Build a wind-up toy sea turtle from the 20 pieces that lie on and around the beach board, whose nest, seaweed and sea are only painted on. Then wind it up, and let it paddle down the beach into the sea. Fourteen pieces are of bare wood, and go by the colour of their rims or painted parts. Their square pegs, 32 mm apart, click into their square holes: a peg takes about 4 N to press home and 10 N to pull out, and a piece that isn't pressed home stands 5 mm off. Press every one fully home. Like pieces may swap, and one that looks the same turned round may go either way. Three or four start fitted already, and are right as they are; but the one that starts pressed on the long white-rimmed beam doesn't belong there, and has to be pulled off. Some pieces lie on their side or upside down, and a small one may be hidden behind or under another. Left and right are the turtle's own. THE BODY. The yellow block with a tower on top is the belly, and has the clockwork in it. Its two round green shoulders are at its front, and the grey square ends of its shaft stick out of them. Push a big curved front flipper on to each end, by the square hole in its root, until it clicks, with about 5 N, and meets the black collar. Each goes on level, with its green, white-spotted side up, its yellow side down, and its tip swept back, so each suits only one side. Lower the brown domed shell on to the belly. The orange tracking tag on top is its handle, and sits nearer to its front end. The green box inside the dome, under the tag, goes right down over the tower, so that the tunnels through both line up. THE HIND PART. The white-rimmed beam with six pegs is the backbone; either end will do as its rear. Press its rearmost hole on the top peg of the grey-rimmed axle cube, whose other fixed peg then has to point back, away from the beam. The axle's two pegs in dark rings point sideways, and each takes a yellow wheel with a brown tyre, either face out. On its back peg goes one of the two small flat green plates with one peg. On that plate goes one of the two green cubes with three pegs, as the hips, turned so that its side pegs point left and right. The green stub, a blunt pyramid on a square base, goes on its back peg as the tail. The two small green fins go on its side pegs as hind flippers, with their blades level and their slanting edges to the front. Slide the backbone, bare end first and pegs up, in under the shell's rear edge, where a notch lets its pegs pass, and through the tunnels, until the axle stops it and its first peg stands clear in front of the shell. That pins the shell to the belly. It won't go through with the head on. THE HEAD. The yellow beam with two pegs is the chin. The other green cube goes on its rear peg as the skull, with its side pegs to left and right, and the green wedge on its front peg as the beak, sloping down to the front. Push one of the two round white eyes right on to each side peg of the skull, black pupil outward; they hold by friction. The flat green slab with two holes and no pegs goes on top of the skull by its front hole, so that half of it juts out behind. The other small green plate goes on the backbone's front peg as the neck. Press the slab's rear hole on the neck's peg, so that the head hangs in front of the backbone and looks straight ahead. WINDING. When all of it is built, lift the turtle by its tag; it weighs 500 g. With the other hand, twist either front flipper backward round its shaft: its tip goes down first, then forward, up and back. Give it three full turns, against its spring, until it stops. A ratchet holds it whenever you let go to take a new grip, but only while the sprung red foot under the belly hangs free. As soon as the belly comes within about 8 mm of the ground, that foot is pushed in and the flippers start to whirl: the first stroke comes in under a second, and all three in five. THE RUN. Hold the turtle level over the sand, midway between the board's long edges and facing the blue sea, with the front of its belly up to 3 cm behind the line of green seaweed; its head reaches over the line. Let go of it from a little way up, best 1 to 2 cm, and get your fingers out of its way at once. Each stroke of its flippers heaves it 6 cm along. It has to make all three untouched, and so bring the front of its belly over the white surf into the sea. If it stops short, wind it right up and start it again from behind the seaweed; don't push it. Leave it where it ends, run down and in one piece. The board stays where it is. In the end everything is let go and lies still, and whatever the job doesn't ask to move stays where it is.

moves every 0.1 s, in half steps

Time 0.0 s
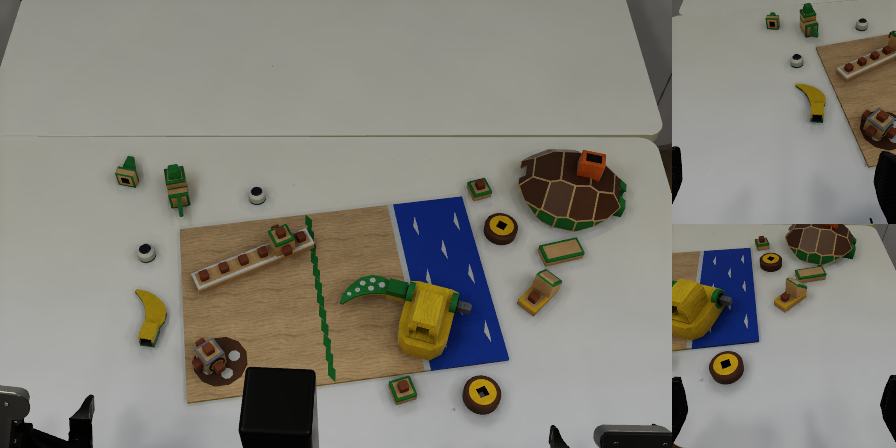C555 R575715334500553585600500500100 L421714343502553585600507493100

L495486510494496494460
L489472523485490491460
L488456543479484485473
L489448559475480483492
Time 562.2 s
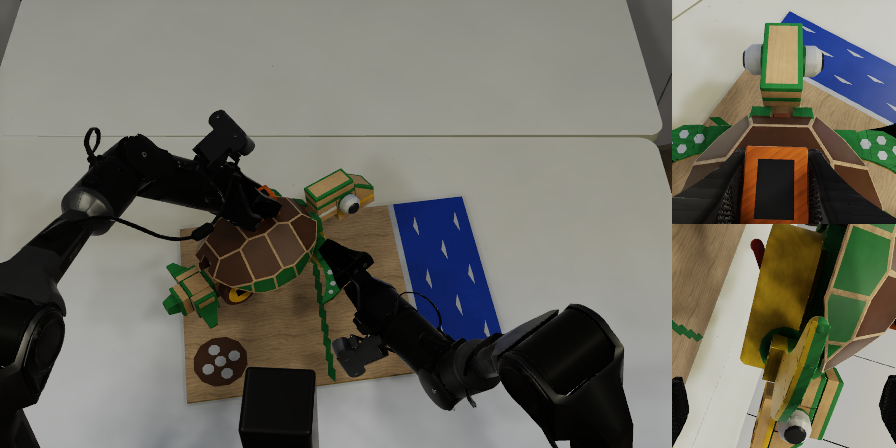C555 R503736399440517578471404498098 L481720414565570529554484417028

R537480454 L496536470507540510490
R553470451496504506500 L494536466509544510490
R564464456492508508500 L490536465510546507490
R569452482489516517500 L492534466508542506490
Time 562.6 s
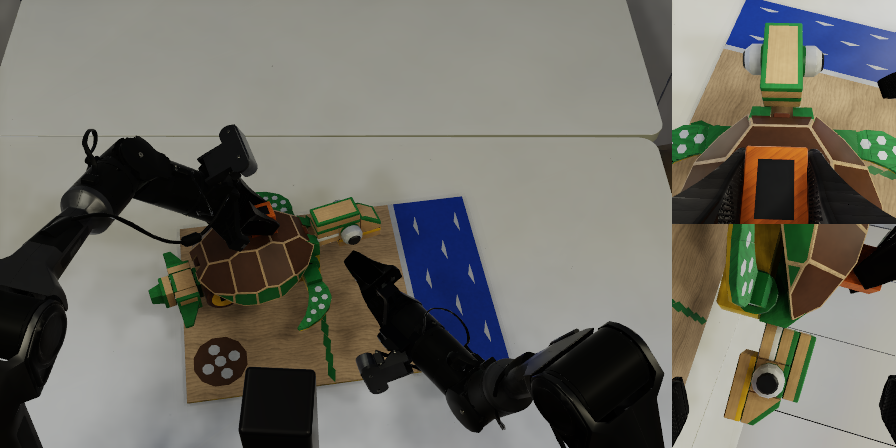C555 R512731392442516580474403500098 L481723410568571519533493406028

R566446502485520523500 L492532468508538504490
R553454511485518521500 L494528472504530502490
R551452513487518523500 L495532480502520500490
R553448515487518523500 L495538486500514500490
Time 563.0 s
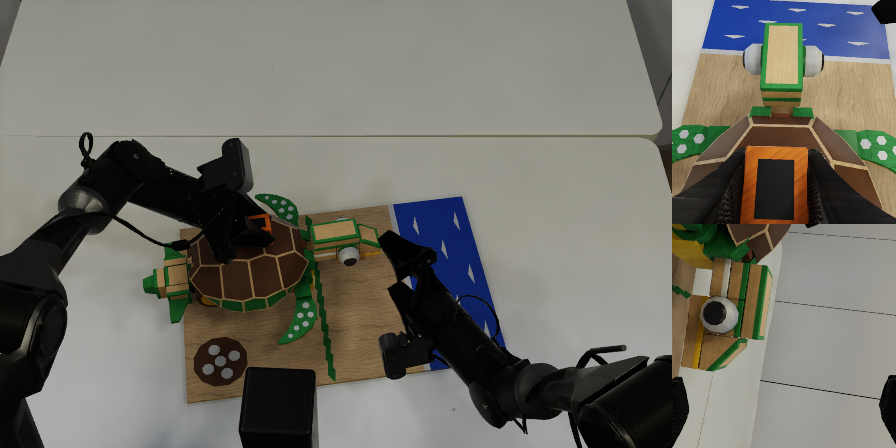C555 R521722394448514584487401508098 L480726407570571512518500402028

R555444515489518525500 L496540492500510500490
R559442513489520527500 L496536494
R563438509490520529500 L496532496
R556446505489518527500 L494526496
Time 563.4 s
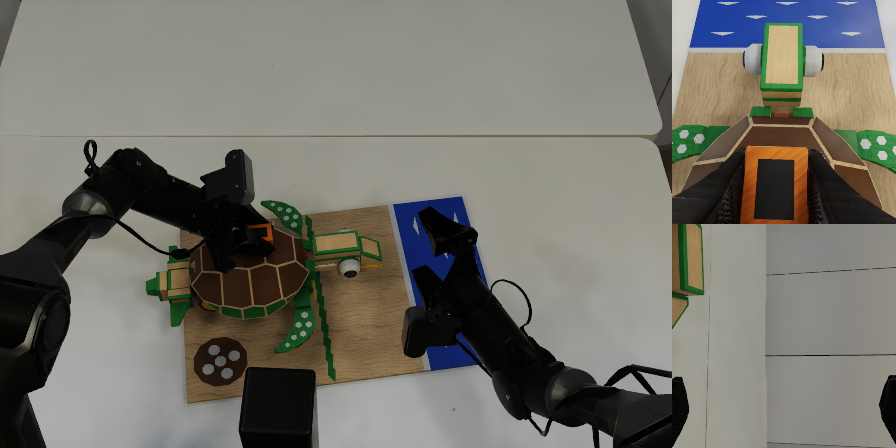C555 R530713395456511589504401514098 L480730407570571510513501401028

R558446501489520527500 L494520496
R562446497490520529500 L496516496494498500490
R558450497491518527500 L496516496494498500490
R562450493492518529500 L496516496494498500490
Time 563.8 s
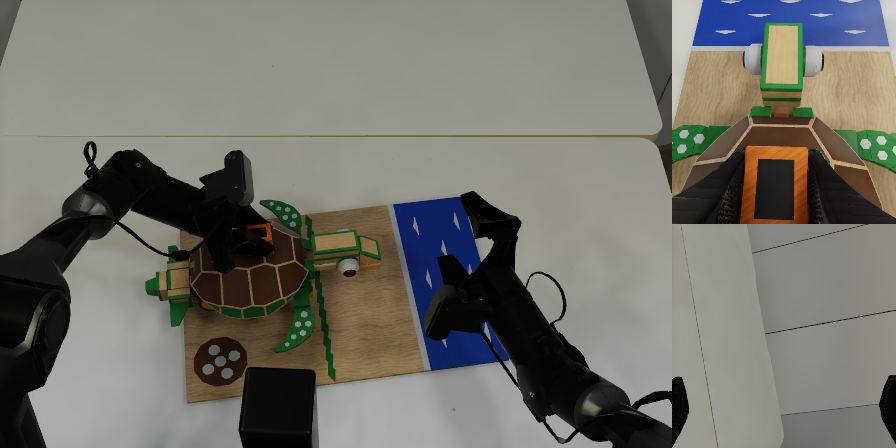C555 R540705395464510593520404518098 L480730407570571511514502401028

R563448486492520531500 L496514496494500500490
R555452485493518526500 L496514494494500500490
R557452479494518528500 L496512492494500500490
R561452475494520530500 L496508492
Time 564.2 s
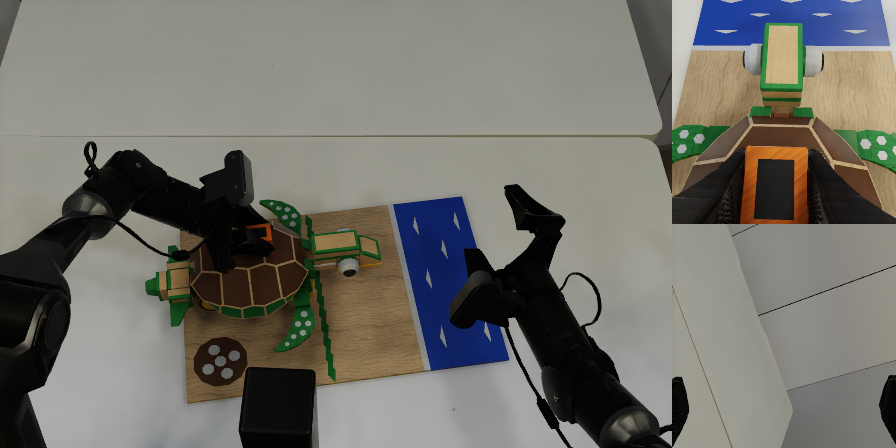C555 R549698392472508596536408518098 L480730407570571511514502401028

R557458477496518528500 L496506492
R549464475495516526500 L496506492
R543468478497514524500 L496506492
R535472478497510520500 L496506492
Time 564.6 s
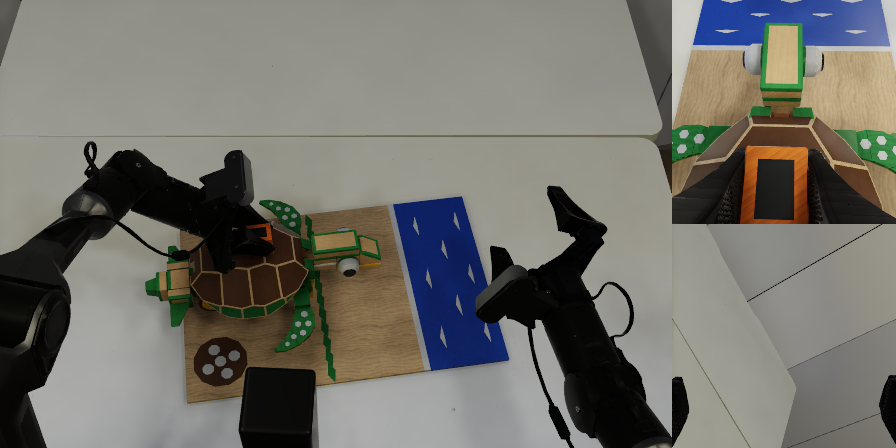C555 R557692388480506598550415516098 L480730407570571511514502401028

R531476480497510518500 L496506492
R523478485499508514500 L496506492
R513484489498504508500 L498506492
R514486491500504508500 L498506494
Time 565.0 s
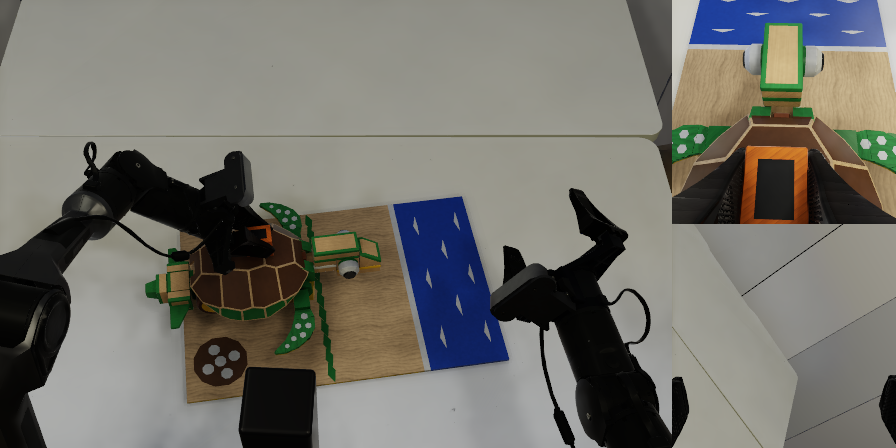C555 R561690386484506598557419514098 L480730406570571510514500401028

R513486489500504508500 L498504496
R513484489500504508500 L498504498
R513486487498504508500 L498504498
R508490492 L500504498
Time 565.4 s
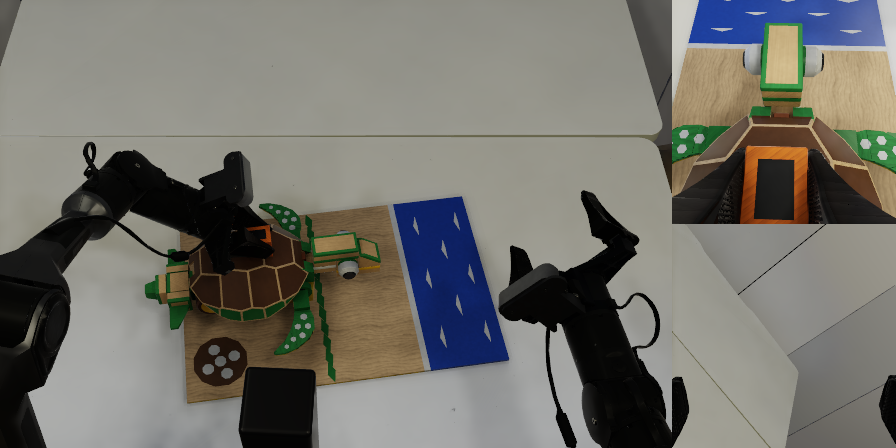C555 R563689385486506599560421513098 L480730406570571510514500401028

R504490494 L500504498
R502492498 L500504498
R502492498 L500504498
R502496498 L500504498
R500498500 L498504498
hold
